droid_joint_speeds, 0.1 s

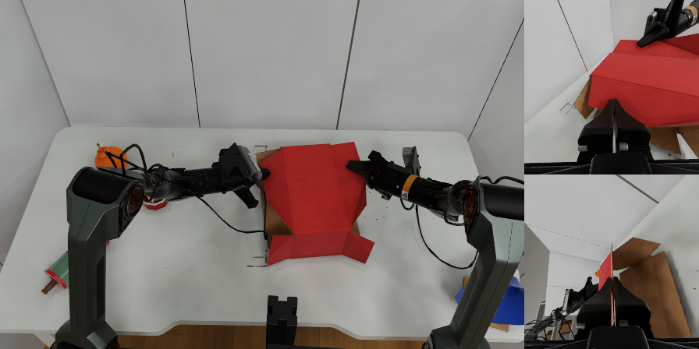R joints -9 112 -50 -71 -60 106, 435 -188 159, 62 74 -27, 3 -37 -93, 3. L joints -16 122 -63 64 -44 -31, 431 18 131, 45 -81 -38, -89 -46 -7, 0. Camera -235 9 980, 62 1 -79, 2 -100 0

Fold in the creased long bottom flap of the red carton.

[0.00, 0.00, 0.00, 0.00, 0.00, 0.00, 1.00, -0.12, 0.24, -0.23, -0.03, -0.05, 0.22, 1.00]
